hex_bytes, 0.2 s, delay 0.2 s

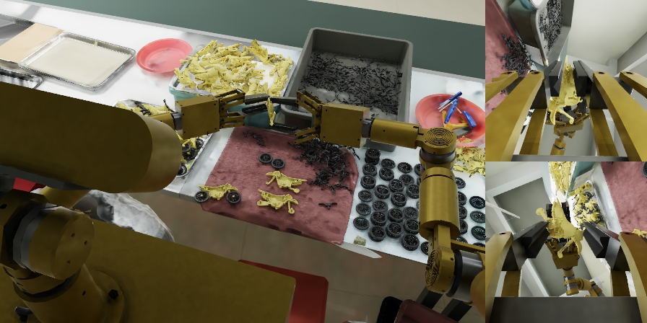R 76 665 789, -83 24 51, -1 90 -43, 53. L 48 670 835, 87 14 47, 0 -96 29, 16. Camera 881, 0 73 69, 100 0 0

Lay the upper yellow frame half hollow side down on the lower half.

7FB80380180080080082D8127E67FC80D817809AD8
